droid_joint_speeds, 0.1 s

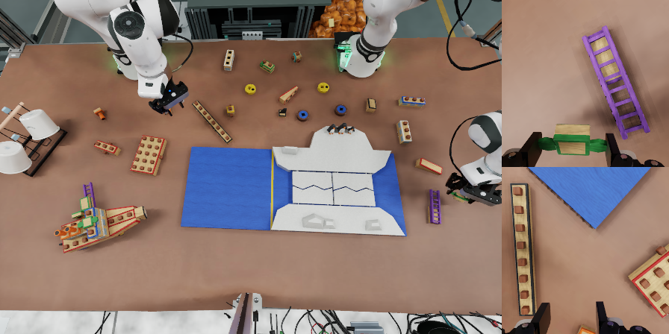R joints 6 -16 33 -149 13 135 -12, 330 -263 171, 0 0 -100, 66 -76 0, 48. L joints 22 31 -1 -112 11 158 45, 634 769 65, 21 13 -97, -55 -80 -23, 64. Camera 826 30 936, -33 -2 -94, 0 100 -2

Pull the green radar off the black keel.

[0.00, 0.00, 0.00, 0.00, 0.00, 0.00, 0.00, 0.46, -0.20, 0.25, 0.22, 0.42, 0.68, -0.73, 0.40, 0.39]
